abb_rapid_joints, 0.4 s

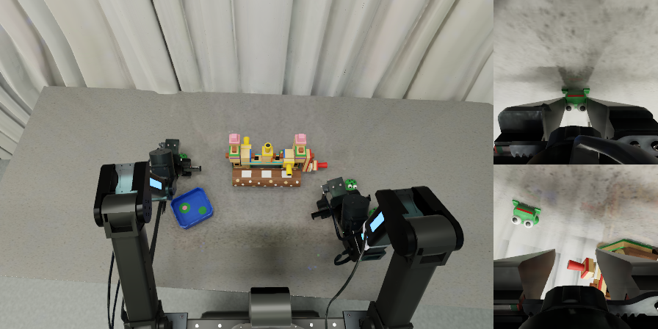R joints 5 120 22 60 2 -15, 371 -222 58, 79 5 -61, -22 95 -20, 50. L joints 4 139 64 30 6 5, 510 273 19, 71 -4 -71, 6 100 0, 28. Camera 55 30 936, 43 1 -90, -1 -100 -2
T_ROB_R: MoveAbsJ [4.7,120.0,22.4,60.3,1.5,-14.7], vmax, fine, tool0;
T_ROB_R: g_MoveTo 49.8;
T_ROB_L: MoveAbsJ [4.3,138.8,64.2,29.5,5.9,4.7], vmax, fine, tool0;
T_ROB_L: g_MoveTo 28.3;

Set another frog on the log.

T_ROB_R: MoveAbsJ [-2.8,121.0,23.1,59.0,0.5,-4.2], vmax, fine, tool0;
T_ROB_R: g_MoveTo 49.0;
T_ROB_L: g_MoveTo 0.0;
